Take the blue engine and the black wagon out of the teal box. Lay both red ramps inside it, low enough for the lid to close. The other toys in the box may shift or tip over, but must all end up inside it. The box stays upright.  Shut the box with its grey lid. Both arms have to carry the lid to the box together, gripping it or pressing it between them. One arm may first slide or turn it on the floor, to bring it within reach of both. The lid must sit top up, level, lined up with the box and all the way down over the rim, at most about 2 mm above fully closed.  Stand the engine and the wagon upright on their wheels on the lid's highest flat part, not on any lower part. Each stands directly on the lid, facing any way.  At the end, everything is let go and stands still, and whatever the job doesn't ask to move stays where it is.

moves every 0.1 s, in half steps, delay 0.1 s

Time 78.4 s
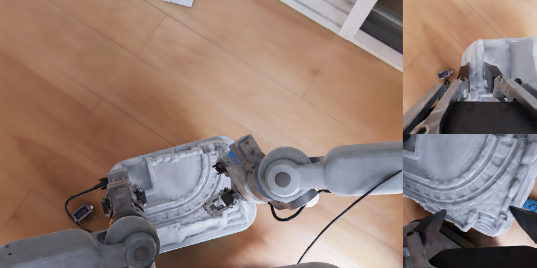C576 R510808286466594498577529557102e623711289 L453812296478585547596509528021e388715237

R479484495499498508500 L532496501501506492490
R479484495499498506500 L532496501501506492490
R479486495501500506500 L532496501501506494490
R477486494501500506500 L532494501501504494490
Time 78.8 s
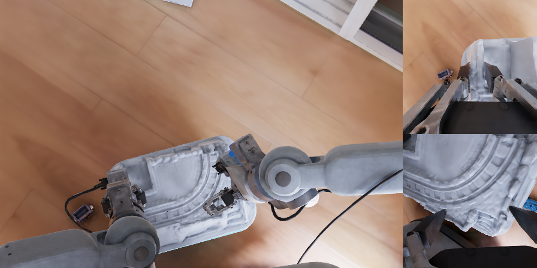C576 R510808286466594498576529557102e623711289 L453812296478585547596508528021e388715237

R479486493499498506500 L532496501499504494490
R479486491499498506500 L532496501499506492490
R477484492499498508500 L532494503501506492490
R477484494499498508500 L530494503503504492490
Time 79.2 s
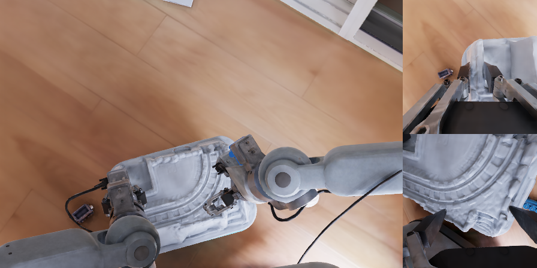C576 R510808286466594498577529558102e623711289 L453812295478586546596509528021e388715237

R479486495499498506500 L532494503503504494490
R479486493499500506500 L532494503501506494490
R479486493499500506500 L532496501501506492490
R477486492499498506500 L532496501501504492490
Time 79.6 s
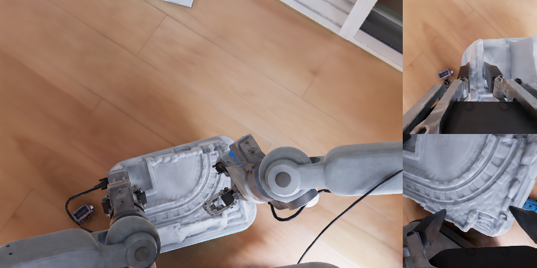C576 R510808286466594498577529557102e623711289 L453812296478586547596509528021e388715237

R477486492499498506500 L530494501501504494490
R477486492499498506500 L530494503501506494490
R479486493499498506500 L532494503501506492490
R479486495499498508500 L532494503501504492490
